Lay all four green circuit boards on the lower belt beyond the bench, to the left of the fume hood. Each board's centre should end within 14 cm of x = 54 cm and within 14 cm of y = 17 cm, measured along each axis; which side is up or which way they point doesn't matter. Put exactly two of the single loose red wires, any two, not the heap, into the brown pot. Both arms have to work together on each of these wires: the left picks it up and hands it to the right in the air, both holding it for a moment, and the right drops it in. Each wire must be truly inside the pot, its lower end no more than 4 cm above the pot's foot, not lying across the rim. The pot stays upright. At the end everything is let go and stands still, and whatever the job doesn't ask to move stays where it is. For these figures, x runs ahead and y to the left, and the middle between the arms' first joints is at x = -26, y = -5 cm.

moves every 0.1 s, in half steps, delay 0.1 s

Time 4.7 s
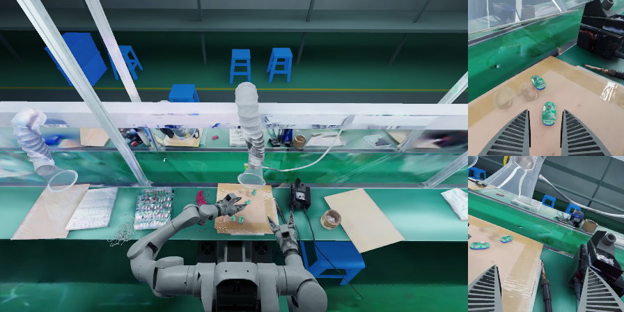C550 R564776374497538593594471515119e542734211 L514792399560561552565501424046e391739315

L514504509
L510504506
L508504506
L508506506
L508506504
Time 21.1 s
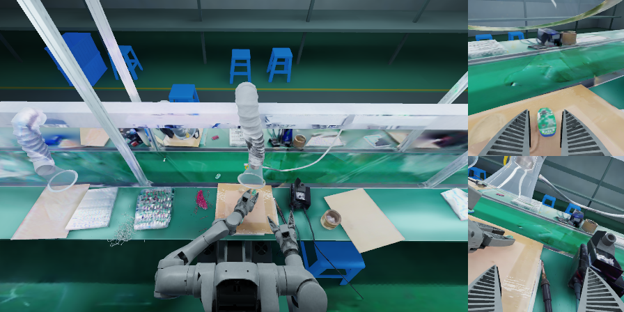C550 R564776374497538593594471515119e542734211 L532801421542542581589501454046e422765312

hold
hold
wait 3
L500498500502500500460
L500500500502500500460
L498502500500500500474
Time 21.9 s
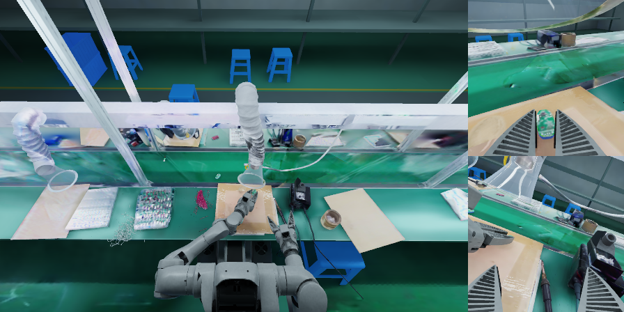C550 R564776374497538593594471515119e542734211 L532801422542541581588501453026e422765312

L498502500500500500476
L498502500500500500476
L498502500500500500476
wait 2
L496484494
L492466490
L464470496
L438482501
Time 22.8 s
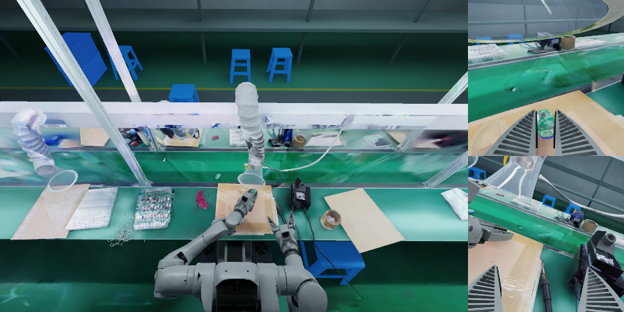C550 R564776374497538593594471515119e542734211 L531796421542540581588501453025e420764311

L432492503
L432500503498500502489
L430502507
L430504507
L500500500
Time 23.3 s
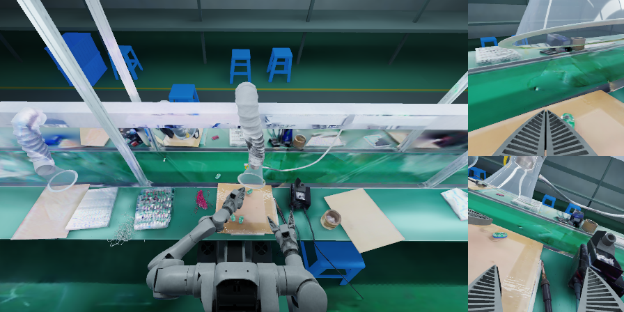C550 R564776374497538593594471515119e542734211 L513794423542541581589501454000e409760307

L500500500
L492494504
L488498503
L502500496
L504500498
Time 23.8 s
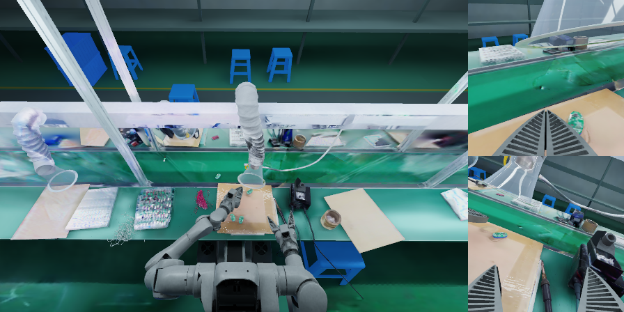C550 R564776374497538593594471515119e542734211 L511794424541541581589502454000e406758307

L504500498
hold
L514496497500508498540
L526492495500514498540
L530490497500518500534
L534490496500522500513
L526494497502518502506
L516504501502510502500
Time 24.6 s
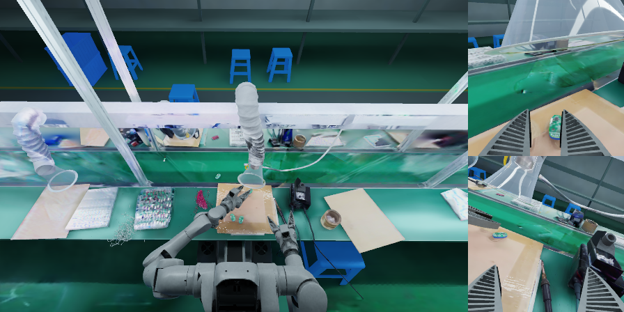C550 R564776374497538593594471515119e542734211 L519792422554541574581500441045e404755310

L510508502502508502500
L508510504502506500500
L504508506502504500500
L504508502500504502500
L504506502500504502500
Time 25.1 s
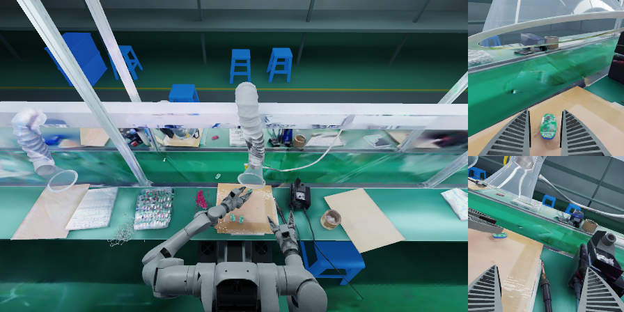C550 R564776374497538593594471515119e542734211 L522794421559541570577500436045e403754312

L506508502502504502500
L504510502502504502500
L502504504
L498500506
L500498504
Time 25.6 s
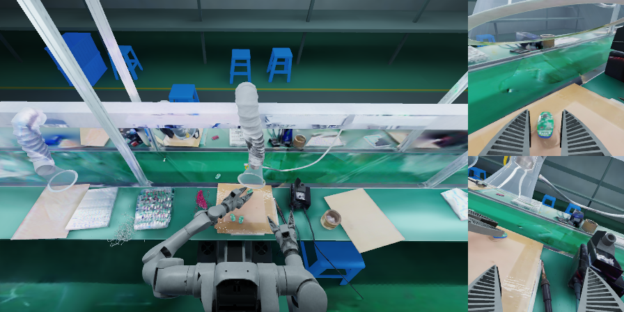C550 R564776374497538593594471515119e542734211 L523796421560541568575500434045e403753313

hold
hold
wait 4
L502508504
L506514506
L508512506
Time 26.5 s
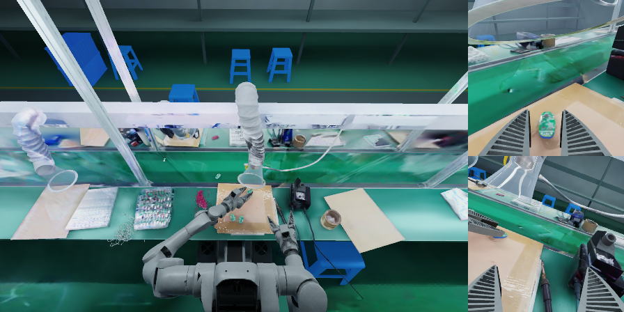C550 R564776374497538593594471515119e542734211 L523797422560541569575501434045e404753313

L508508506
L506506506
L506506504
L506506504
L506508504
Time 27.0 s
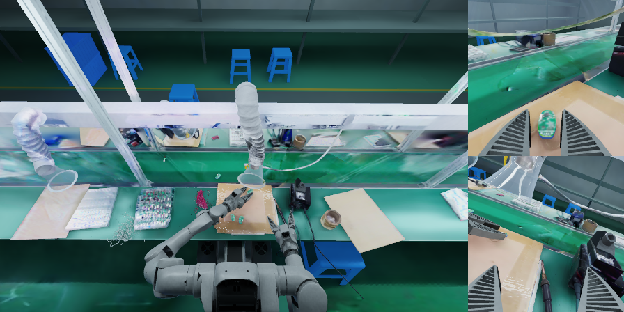C550 R564776374497538593594471515119e542734211 L525800423560541569575501434045e406754314

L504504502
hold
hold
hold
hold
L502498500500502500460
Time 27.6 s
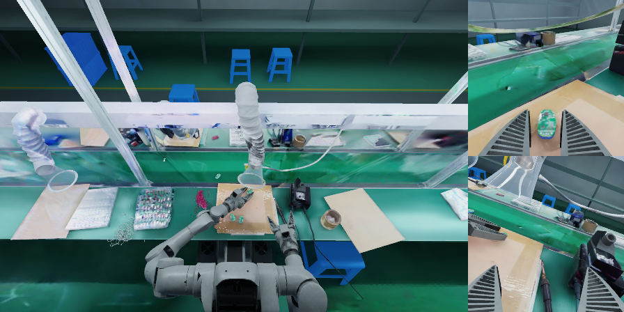C550 R564776374497538593594471515119e542734211 L525801424560541569575501434045e406755315

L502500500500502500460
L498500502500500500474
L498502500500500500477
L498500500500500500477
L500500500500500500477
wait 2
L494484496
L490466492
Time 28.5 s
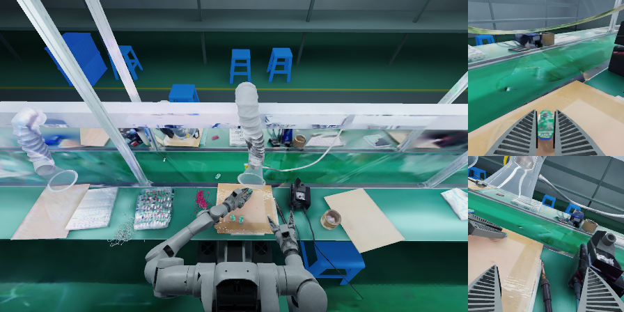C550 R564776374497538593594471515119e542734211 L526800424561541568574501433024e405754315

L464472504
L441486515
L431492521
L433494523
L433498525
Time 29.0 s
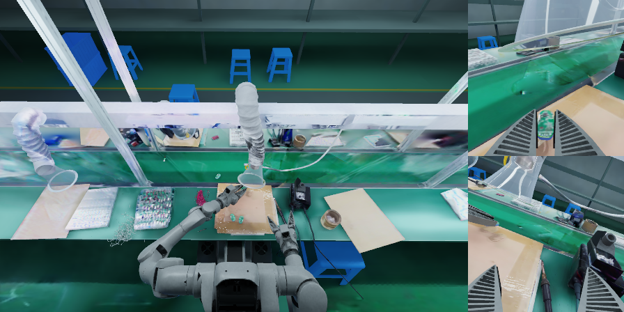C550 R564776374497538593594471515119e542734211 L514794427561541568574501433024e399749313

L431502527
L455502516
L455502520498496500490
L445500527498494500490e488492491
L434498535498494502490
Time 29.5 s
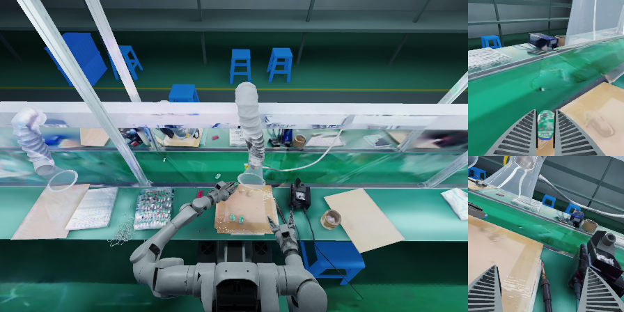C550 R564776374497538593594471515119e542734211 L500793433560541569575501434024e393744311

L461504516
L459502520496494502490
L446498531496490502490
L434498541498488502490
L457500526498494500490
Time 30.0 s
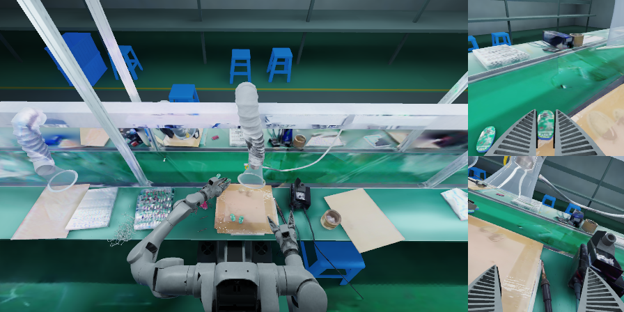C550 R564776374497538593594471515119e542734211 L487793440555543572579501439024e391741311

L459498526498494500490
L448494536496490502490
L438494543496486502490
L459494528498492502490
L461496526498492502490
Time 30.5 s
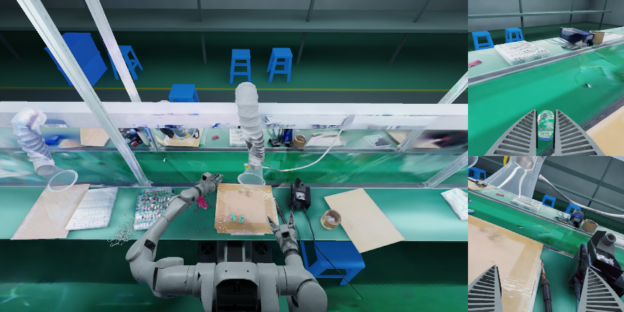C550 R564776374497538593594471515119e542734211 L474793448548546575584501445024e390739312

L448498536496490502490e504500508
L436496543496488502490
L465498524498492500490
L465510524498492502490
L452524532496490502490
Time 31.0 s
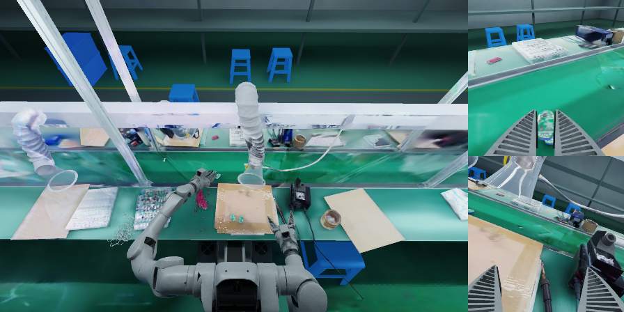C550 R564776374497538593594471515119e542734211 L463793455542548577588501452024e390738314

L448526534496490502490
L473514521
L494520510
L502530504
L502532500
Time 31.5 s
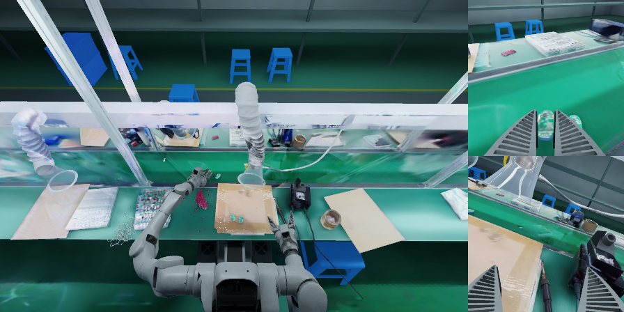C550 R564776374497538593594471515119e542734211 L455799460537550578590501456024e392739316

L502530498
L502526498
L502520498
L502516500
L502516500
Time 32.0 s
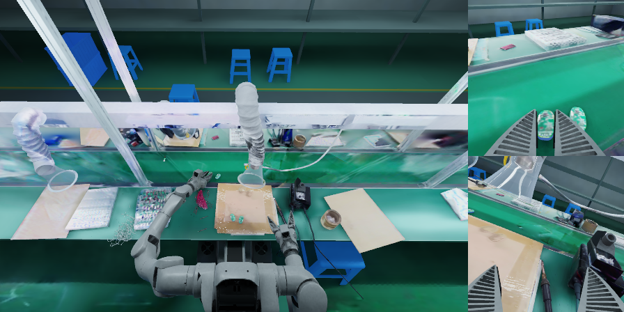C550 R564776374497538593594471515119e542734211 L455805460537550578590501456024e393740317

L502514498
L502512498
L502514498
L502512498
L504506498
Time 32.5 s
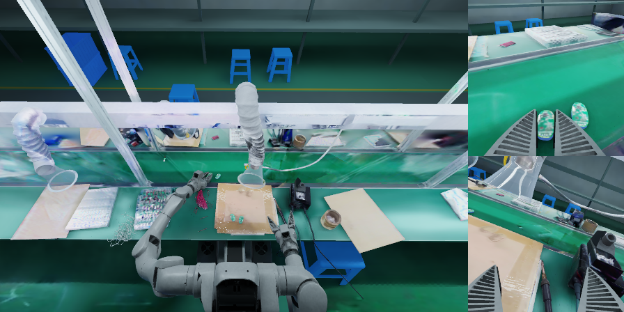C550 R564776374497538593594471515119e542734211 L454808461537550578590501456024e394741317

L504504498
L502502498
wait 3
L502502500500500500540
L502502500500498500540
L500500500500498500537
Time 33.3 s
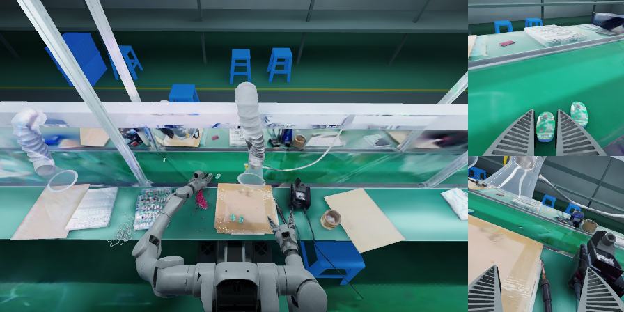C550 R564776374497538593594471515119e542734211 L455808460537550578590501456042e394741317

L500500500500500500513
L498500500500500500505
hold
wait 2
L500472500
L500446500
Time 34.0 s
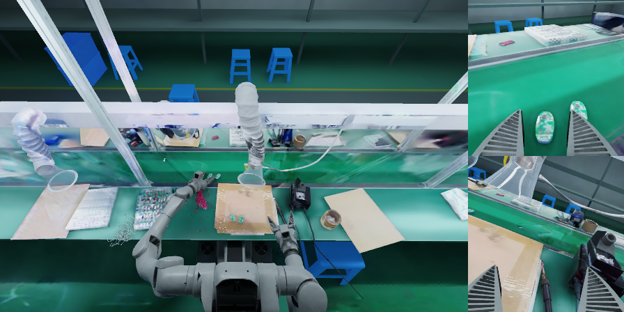C550 R564776374497538593594471515119e542734211 L455808460537550578590501457066e393741316

L505430476500506502500
L510422452498512502500
L513458435496516504500
L516496427496518506500
L518512423494516504500
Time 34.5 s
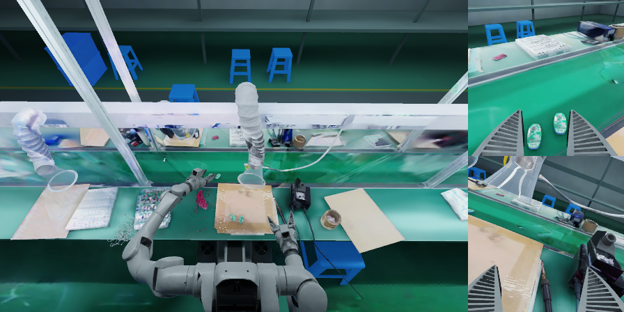C550 R564776374497538593594471515119e542734211 L458793451543551574586502449066e387734311

L516508425494516504500
L518510423496518504500
L516508425496518504500
L518508425496518502500
L518504425496518502500e484478467
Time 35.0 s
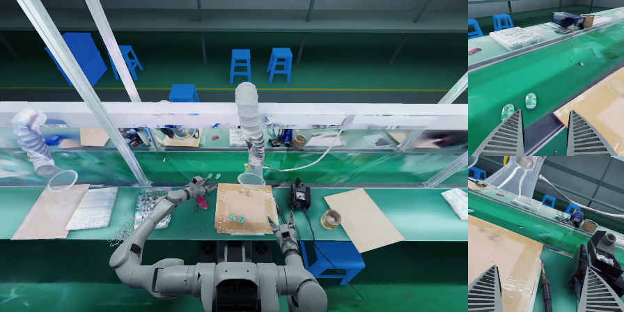C550 R564776374497538593594471515119e542734211 L462794433552555565577503436066e380728303

L518506425496516504500e486480467
L518512423494516504500
L518514421494518504500
L520508425496518504500
L522508423496518502500
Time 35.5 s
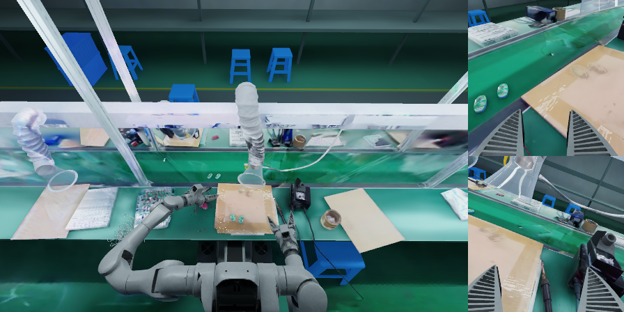C550 R564776374497538593594471515119e542734211 L467794415560558555566502425066e377721296

L524506423496516502500e494494468
L526508423496516502500e496506468
L536520422494512502500
L540516428494510502500
L539510434496508502500
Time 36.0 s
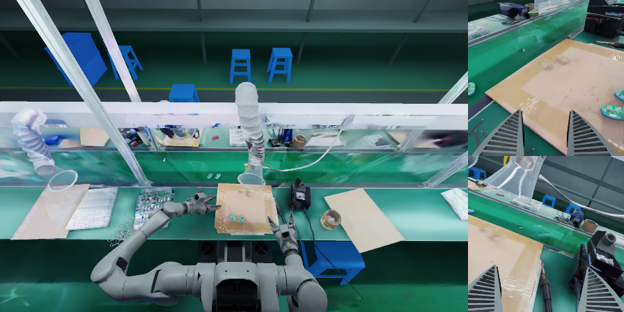C550 R564776374497538593594471515119e542734211 L474794398566560546556502417066e375718289

L545508440498506502500e505530476
L553512443e507544478
L554506451
L534504470
L527504473
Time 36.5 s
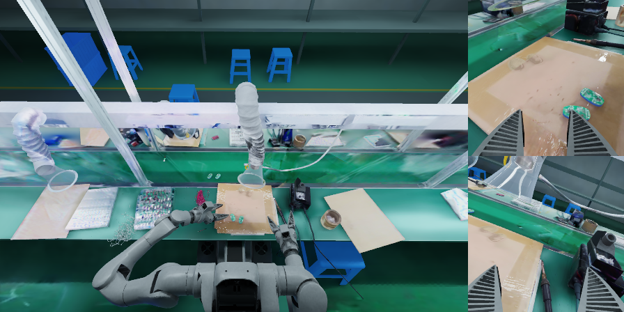C550 R564776374497538593594471515119e542734211 L485795385566561543553502415066e376723285

L527504475
L529504475
L523502481
L519500487
L515500489
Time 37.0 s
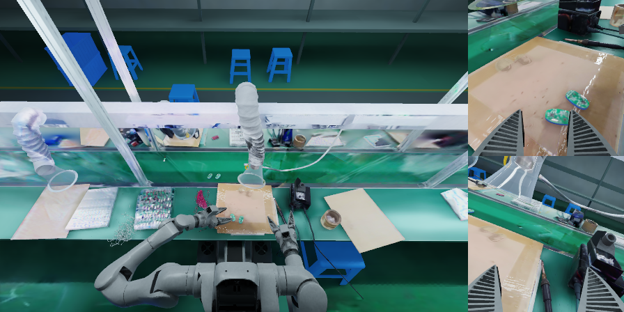C550 R564776374497538593594471515119e542734211 L491796380566561543553502415066e376725285

L512500491
L512500491
L510500492
L510500492
L510500492
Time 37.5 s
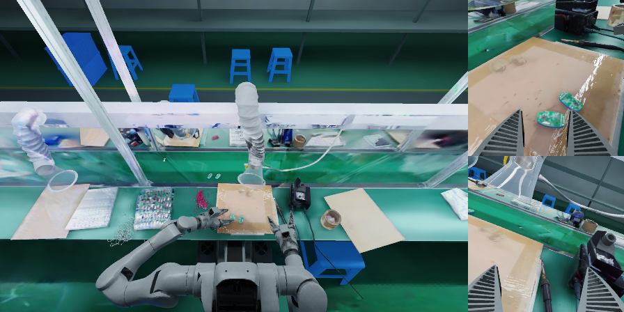C550 R564776374497538593594471515119e542734211 L494796378566561543553502415066e377727285

L506500494
L504500496
hold
hold
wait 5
L504506504
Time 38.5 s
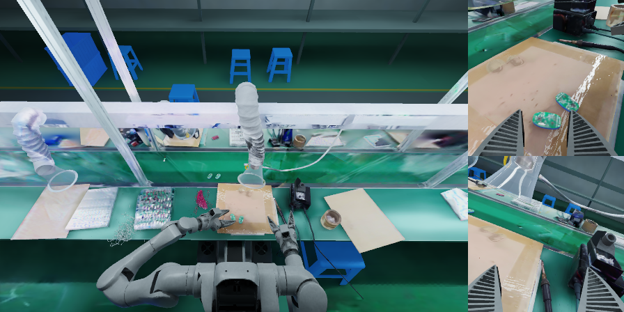C550 R564776374497538593594471515119e542734211 L495796377566561543553502415066e377728285

L508512504
L503512512
L501510512
L501506512
L504506510
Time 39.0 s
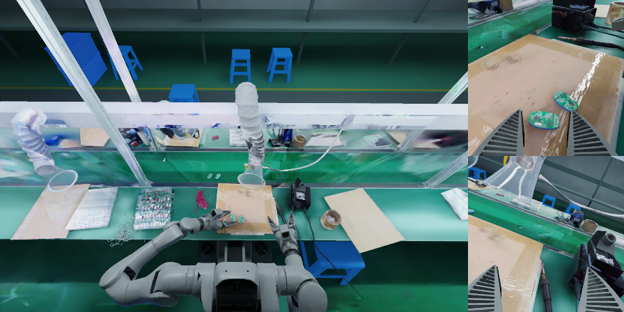C550 R564776374497538593594471515119e542734211 L497799377567562542553501415066e378730287

L504506510
L504506510
L502502510
L500498510
L498498508
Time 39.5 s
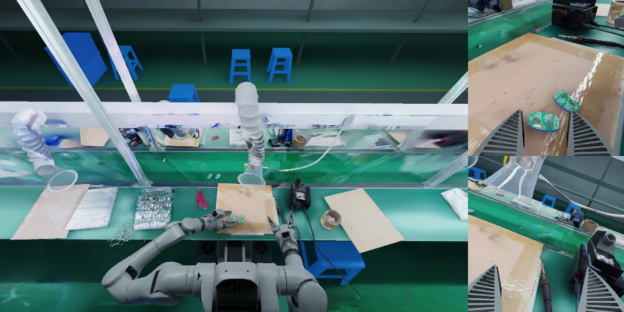C550 R564776374497538593594471515119e542734211 L498801377567562542553501415066e379732288

L496498506
L496500506
L498500506
hold
hold
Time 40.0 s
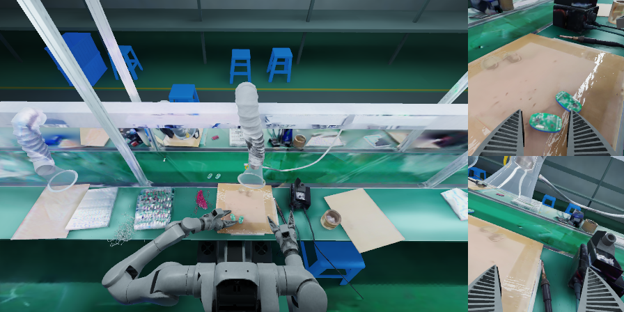C550 R564776374497538593594471515119e542734211 L498801378566561542553501415066e379732288

hold
L500498500500502500460
L500500500498502500460
L500500500500500500460
L500500498500500500460
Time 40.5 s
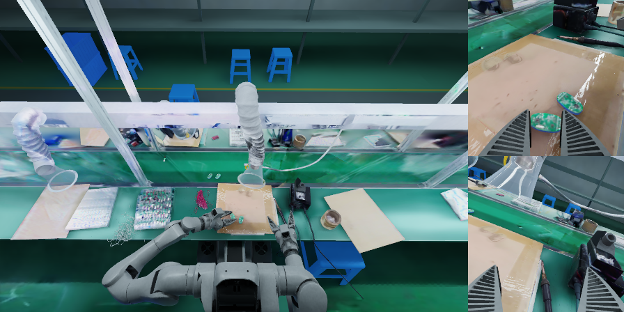C550 R564776374497538593594471515119e542734211 L498801379567561542553501415044e379731288

L500502496498500500460
L500500498500500500460
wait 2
L494482498
L488464497
L468476508
